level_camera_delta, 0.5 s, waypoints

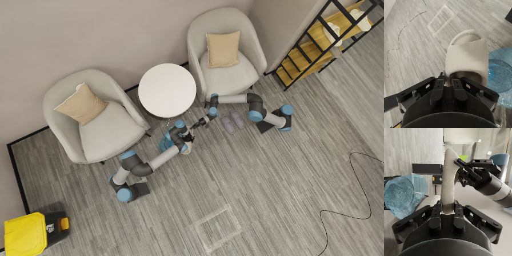R -7 1882 478, -84 2 -54, -1 -100 -3, 27. L -10 1849 344, 33 87 -36, -91 40 11, 12. Camera 1869, 0 97 25, 100 0 0

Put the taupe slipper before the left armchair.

R500500500499500500540 L500500500500500500488
